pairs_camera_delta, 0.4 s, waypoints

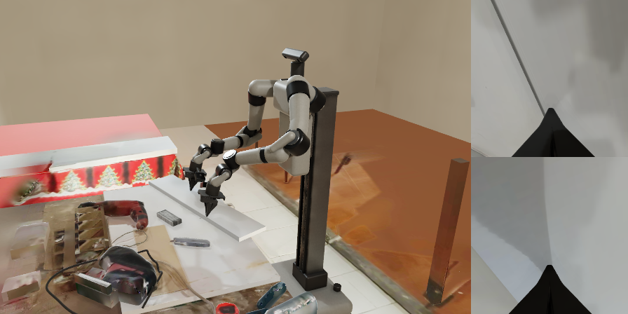R -208 147 1956, -23 94 25, -91 -12 -40, 0. L -117 232 1720, -23 94 26, 92 12 38, 0. Base. Camera 836, 0 -94 -34

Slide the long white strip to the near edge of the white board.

R: position x=+8 y=+4 z=+4 rotation rx=+0.6 ry=+0.2 rz=-0.4 | L: position x=+11 y=+7 z=+5 rotation rx=+0.5 ry=+0.0 rz=-1.3 | base forward=+0 left=+0 turn_left=+0.0
